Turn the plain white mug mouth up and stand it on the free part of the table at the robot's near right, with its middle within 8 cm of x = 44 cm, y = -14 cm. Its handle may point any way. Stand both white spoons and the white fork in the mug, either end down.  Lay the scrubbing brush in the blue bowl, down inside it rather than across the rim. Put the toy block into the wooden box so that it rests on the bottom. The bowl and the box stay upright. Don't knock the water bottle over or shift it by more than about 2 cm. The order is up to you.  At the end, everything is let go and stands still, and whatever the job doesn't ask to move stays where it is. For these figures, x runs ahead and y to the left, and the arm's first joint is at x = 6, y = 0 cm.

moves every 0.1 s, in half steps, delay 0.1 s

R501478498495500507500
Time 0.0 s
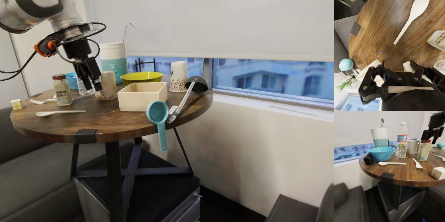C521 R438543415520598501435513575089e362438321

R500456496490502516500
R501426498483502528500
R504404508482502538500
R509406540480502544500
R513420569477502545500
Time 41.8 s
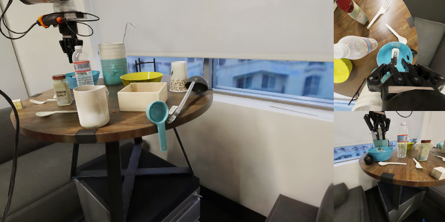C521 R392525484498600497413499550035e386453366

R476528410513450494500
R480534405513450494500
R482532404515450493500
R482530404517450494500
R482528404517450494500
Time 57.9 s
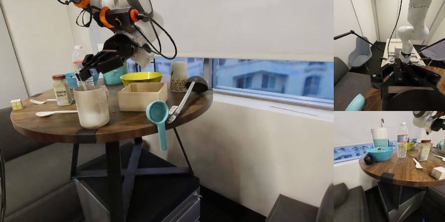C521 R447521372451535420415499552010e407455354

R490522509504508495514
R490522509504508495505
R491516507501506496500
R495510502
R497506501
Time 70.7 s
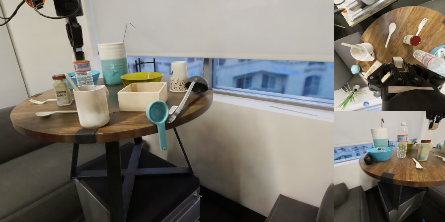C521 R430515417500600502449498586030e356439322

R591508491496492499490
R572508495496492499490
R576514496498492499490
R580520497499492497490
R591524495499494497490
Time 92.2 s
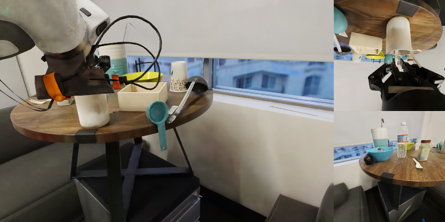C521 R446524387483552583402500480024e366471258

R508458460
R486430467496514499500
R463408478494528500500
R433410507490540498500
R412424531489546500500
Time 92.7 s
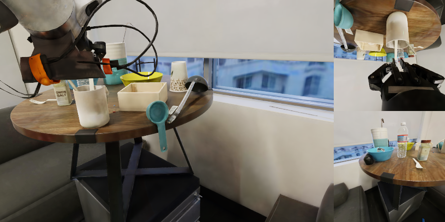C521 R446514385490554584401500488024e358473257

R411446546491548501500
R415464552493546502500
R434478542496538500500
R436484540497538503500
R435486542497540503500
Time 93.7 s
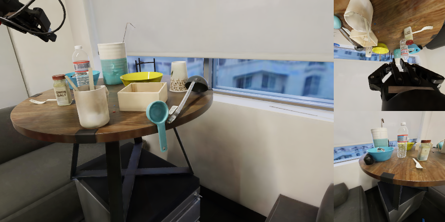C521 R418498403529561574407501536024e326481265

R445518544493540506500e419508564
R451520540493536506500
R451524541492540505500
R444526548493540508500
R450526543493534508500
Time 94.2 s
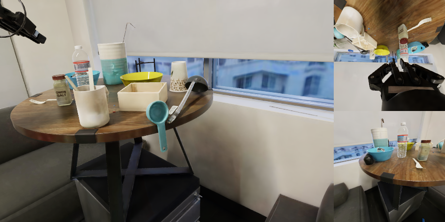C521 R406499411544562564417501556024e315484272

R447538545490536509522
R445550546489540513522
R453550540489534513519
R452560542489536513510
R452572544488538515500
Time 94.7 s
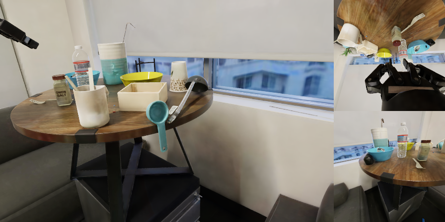C521 R397503417556563553431500572046e306487280

R455570541488534515500
R454580545488534515500
R451588546489536517500
R454588543489534517500
R452594544491534518500
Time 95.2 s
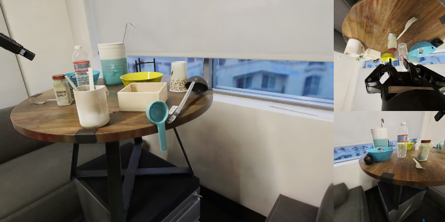C521 R389513423566565538450500587047e298491291

R452592542491534520500
R453590540491532520500
R460576534491524518500
R463568531491520518500
R465564525491516518500
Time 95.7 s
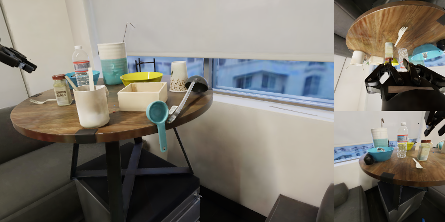C521 R383523428570567525468499595047e293493301

R466564522491516520500
R467560520491514518500
R470558519491512518500
R472554517491510518500
R473554516491510518500
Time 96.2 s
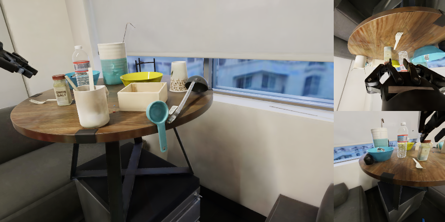C521 R380528431571568519476498597047e291494306

R473554516491510518500
R473552516491508518500
R476548513491506518500
R479544511491504518500
R480542508489502517500
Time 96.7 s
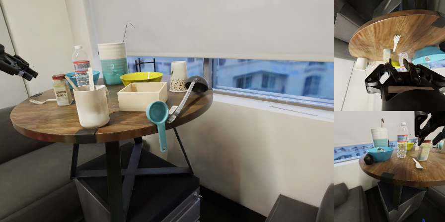C521 R379530432571568517480497598047e291495308

R480540508489502517500
R480540508489502517500
R480540508492502516500
R486532508493500514500
R492522505494500511500
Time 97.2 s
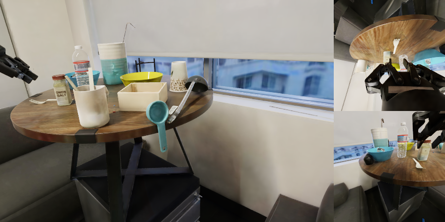C521 R378533432569571514481498598047e291494310

R495512502496498505500
R497504501
hold
hold
R501498496
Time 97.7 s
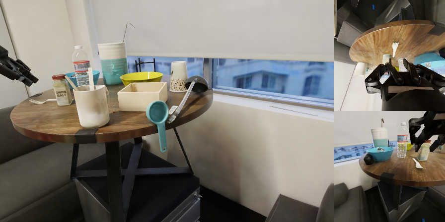C521 R376536433565575513481500598047e291491312

R501498496
R501496496
R501496496
R501496496
R501496496
R501496496
R503496497
R503498497
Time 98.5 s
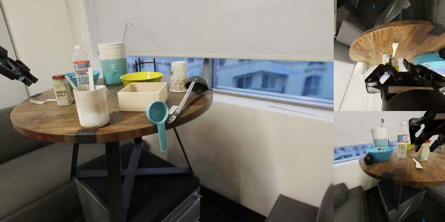C521 R376535433566574513480500598047e291491312

R503500497
R503500497
hold
hold
hold
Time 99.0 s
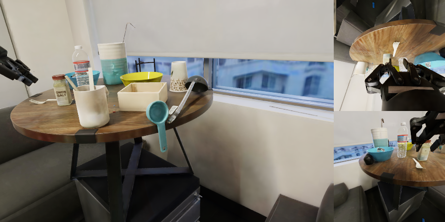C521 R377535433566574513481500598047e291492311

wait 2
R499526497
R500552494
R500574494
R504582495
R504568500
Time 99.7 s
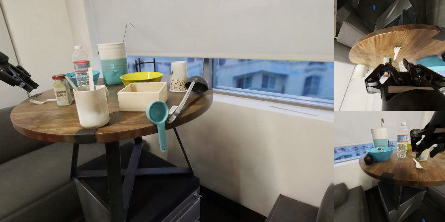C521 R376542432565575512480501598047e291493311

R505554504
R501540509
R501532515504504500500
R501522515504504500500e503486516
R501514515504504501500
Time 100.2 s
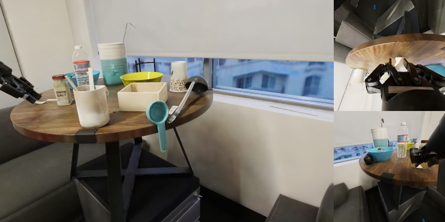C521 R377551431566574512479502598047e290495311

R501508513504504501500
R500508513504504501500
R500508513504504501500
R500508513504504501500
R498508510503504503460
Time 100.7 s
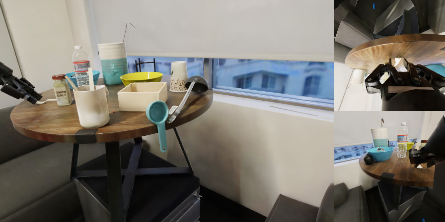C521 R377552432567573513480501598047e290495312

R497506508501502503460
R496504505499500502460
R496500505497500501467
R497500501498500499476
R498500499500500500477
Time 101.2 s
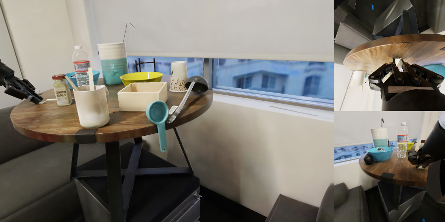C521 R377553433566574513481500598023e290493313

R499500497500500500477
R501500498500500500477
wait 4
R501470498
R501442498
R499400497498498506490
R496370494496496511490
R490354492491490524490
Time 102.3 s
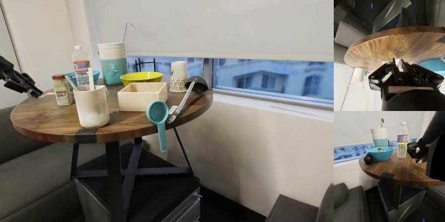C521 R378547434566574514482499598023e291492313

R486352491488484534490
R484356490485482541490
R484360492483480545490
R488366485482478549490e586370508
R496370477479476550490e596370510
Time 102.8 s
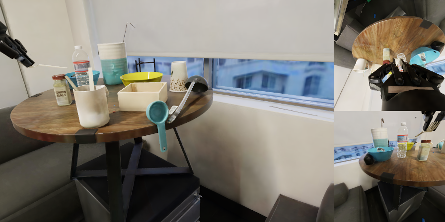C521 R378516432551585514476498597023e298477313

R509388459479474552490
R516404444478472554490
R521434431480474548490
R521456425480474542490
R518470423482476536490
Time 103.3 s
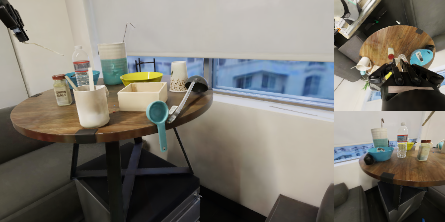C521 R385498423522597509467499594023e313459315

R516480421484476531490
R517482419485478529490
R520484416486478527490
R527486416488478527490
R532486420488478527490
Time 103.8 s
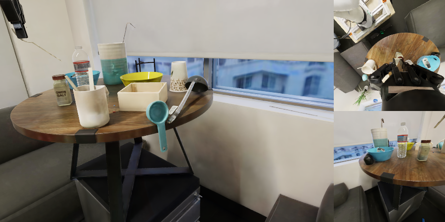C521 R394496408503600501460501591023e323452314

R535486421488478527490
R542484428487478529490e570464502
R548482434487478529490e578462509
R553482438487478529490
R556480446484478531490
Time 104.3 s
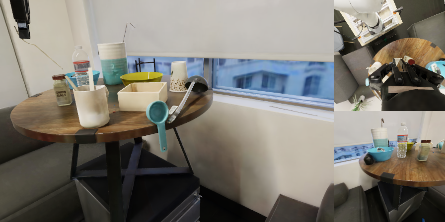C521 R406497394487599492453501588023e333446316

R560480452484478531490
R565476458485478529490
R571474464485480529490
R576472468487480529490
R579472471487482529490
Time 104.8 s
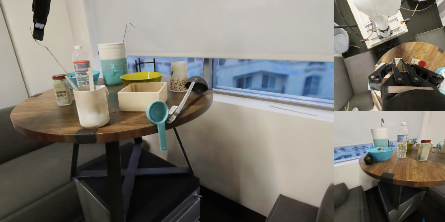C521 R419498385474595481446502584023e349440321

R581470472487482529490
R580470474486482527490
R572468478488482526490
R555468484491484520490
R543466488494486517490
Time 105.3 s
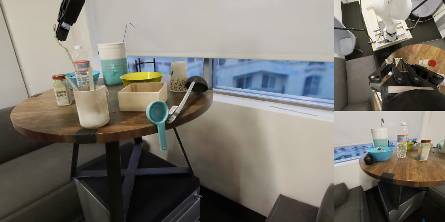C521 R437499379461587468440502580023e371438331

R534464489494488515490
R526462488497488514490
R521462489498490512490
R514464490498490510490
R510466491499490508490
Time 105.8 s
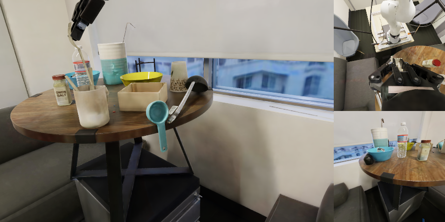C521 R445499377457582463437502578023e383440335

R507466492499490508490
R505466491501492509490
R505466491501492509490
R503468492502492507490
R496468492502492505490
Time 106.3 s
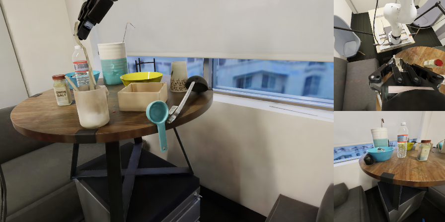C521 R449498376454579460436502577023e388442337

R491468495502494505490
R487466495503494503490
R485466494503494503490
R485468494503494503490
R487472495504494501490
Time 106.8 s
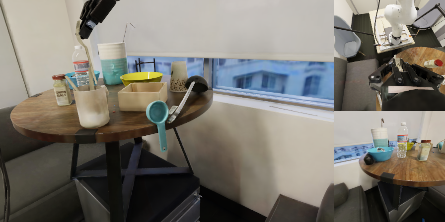C521 R450497376453578459435501576023e390443338

R488480498
R490490498
R492496499
R494500500
R494504500
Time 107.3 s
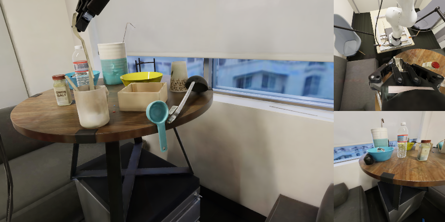C521 R449494376454579459434500575023e389442338

R496506499
R496506499
R496506499
R498504499
hold
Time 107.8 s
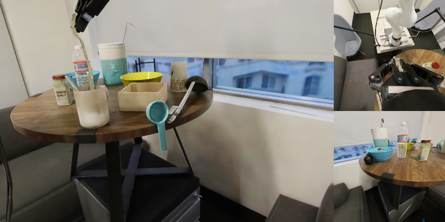C521 R449494376454579459433500574023e389442338

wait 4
R501502503
R501502503
R504520501
R504536501
R503552499
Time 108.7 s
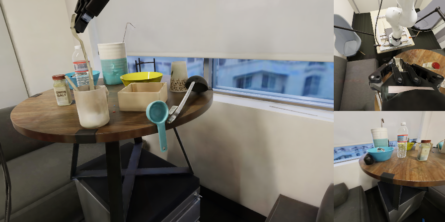C521 R449494375454579459433500575023e388442337

R501562498
R501572496
R501578496
R500558496
R497554497
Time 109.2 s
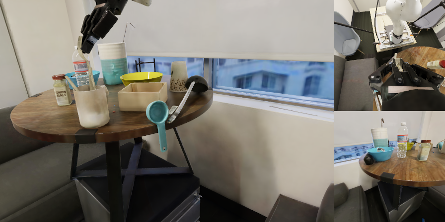C521 R450507375454579459433500574023e388442337

R499548497
R501546498
R501534498
R500528500
R500524500
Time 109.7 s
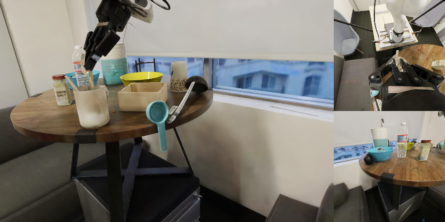C521 R450516375454579459433500574023e388442337

R500522500
R500516500
R500516500
R501516503
R501518503
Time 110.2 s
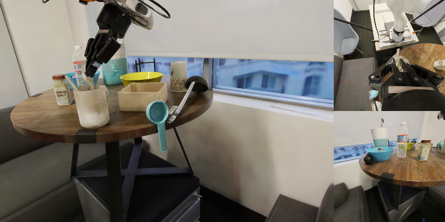C521 R450520374454579459433500574023e388442337

R501518503
R501512503
R501506503
R503502503500502500514
R503500503500502500514
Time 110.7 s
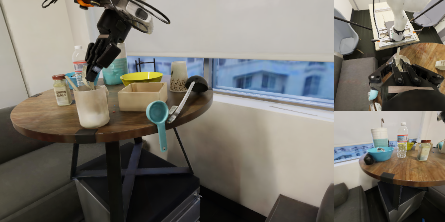C521 R450523374454579459433500574023e388442337

R503500503500502500514
R503500503500502500507
hold
hold
hold
